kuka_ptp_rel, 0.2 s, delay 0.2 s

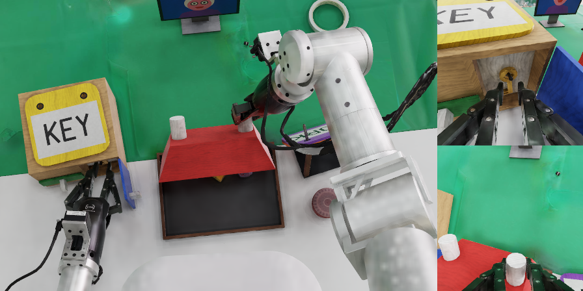R joints 71 6 -117 38 41 -81 88, 500 -92 137, 6 29 -96, 19 -94 -27, 31. L joints -8 -25 122 -62 -50 -21 -70, 442 215 59, 87 -15 -47, -16 -99 1, 22. Camera 139 1 1314, 25 -3 -97, -11 -99 0

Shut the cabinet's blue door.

R: GRIP(0.0)
L: PTP_REL {A1 5.21, A2 -4.46, A3 -8.70, A4 -12.89, A5 -3.58, A6 16.99, A7 3.74}
L: GRIP(15.9)
